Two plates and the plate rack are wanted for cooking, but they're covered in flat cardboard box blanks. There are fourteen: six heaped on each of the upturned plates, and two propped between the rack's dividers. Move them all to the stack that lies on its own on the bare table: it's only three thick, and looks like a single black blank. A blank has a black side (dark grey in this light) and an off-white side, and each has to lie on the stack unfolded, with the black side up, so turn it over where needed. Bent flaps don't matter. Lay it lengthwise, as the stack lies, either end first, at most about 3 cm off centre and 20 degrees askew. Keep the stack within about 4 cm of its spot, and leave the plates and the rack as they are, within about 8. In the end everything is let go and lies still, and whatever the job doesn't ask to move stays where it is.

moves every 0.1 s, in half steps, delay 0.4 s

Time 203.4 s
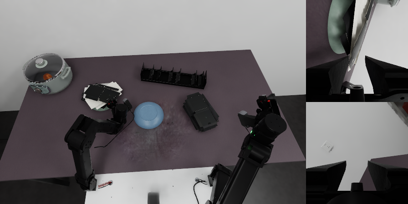C560 R621642336557505582551576460044 L440730386457530585468407517022

L502486500
L502472500
L502460500
L502460500
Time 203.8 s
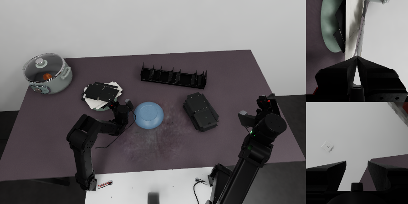C560 R621642336557505582551576460044 L440728385455525586474404515000

L502478498
L502494498
L502504500
hold
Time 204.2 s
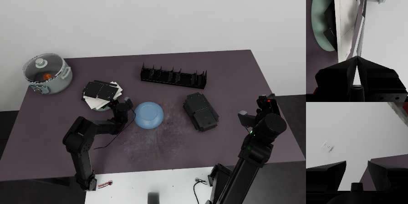C560 R621642336557505582551576460044 L440721385455525586474404515000

hold
hold
hold
hold
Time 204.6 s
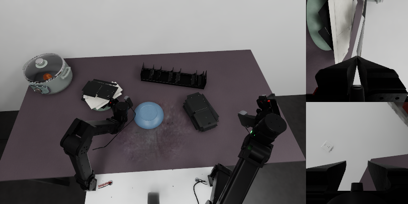C560 R621642336557505582551576460044 L440720385455525586475404515000

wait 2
L529490492500506500500
L555480484502510500500
L572474481502512500500
L570476481502512500500
L568482479502510500500
